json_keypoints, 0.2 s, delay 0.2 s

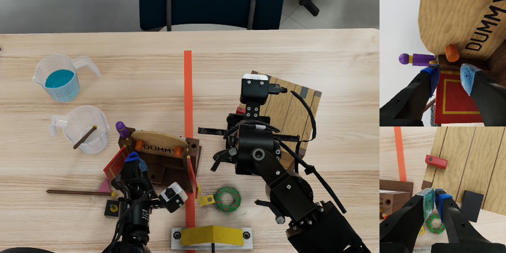R 320 -102 191, 58 -6 -81, -10 -100 1, 0. L 287 107 105, 99 4 -15, -13 -26 -96, 24. Camera 1 2 865, 43 0 -90, 0 -100 0
{"right": {"points": [250.8, -94.4, 288.2, 321.1, -91.9, 190.5, 319.2, -111.8, 190.6]}, "left": {"points": [168.3, 102.8, 122.0, 284.1, 101.5, 83.6, 289.8, 112.7, 125.4]}}

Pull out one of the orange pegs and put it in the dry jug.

{"right": {"points": [263.7, -87.8, 282.6, 333.0, -89.4, 184.2, 329.5, -109.1, 184.1]}, "left": {"points": [168.3, 102.8, 121.8, 284.1, 101.5, 83.5, 289.8, 112.5, 125.0]}}
